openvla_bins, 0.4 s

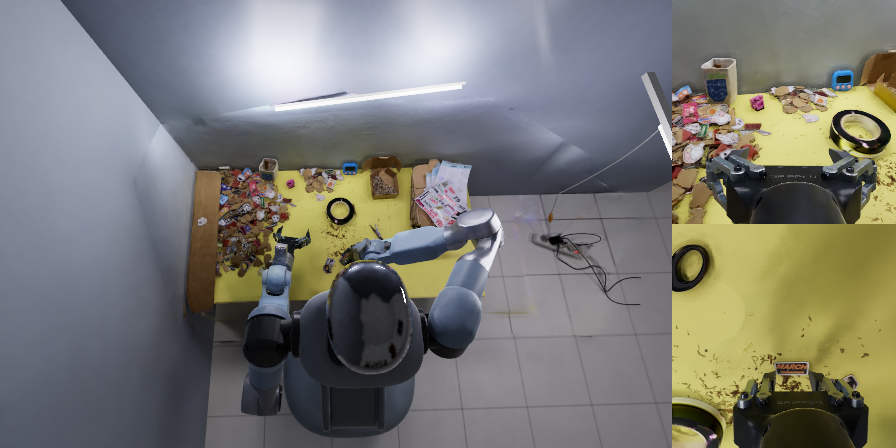R 31 139 1433, -36 12 92, -49 82 -30, 44. L -164 13 1372, 12 -59 80, 99 14 -5, 103. Camera 1408, 0 -33 -94

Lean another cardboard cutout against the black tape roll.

129 122 115 121 116 142 91 128 128 128 128 128 128 255
